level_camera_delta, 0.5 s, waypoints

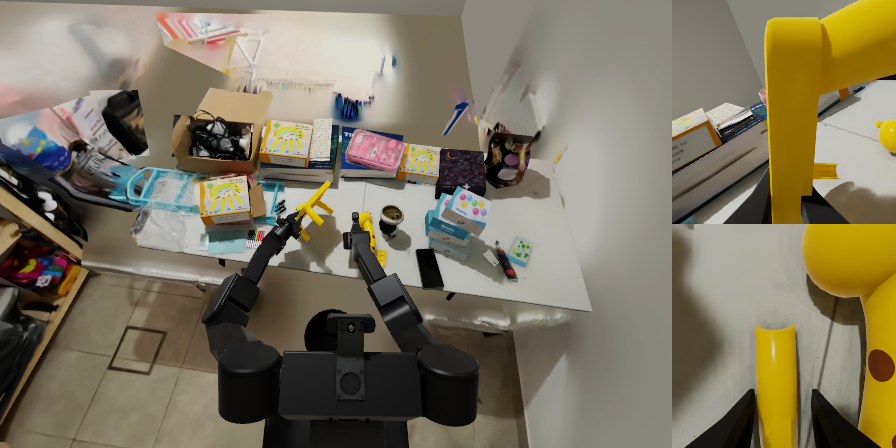R 105 1220 702, -4 89 46, 100 0 7, 36. L -97 1081 745, 60 -8 80, 77 34 -54, 11. Camera 1239, 2 84 54, 100 -3 0

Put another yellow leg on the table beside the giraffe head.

R442330450522454512516 L500500500500500500489
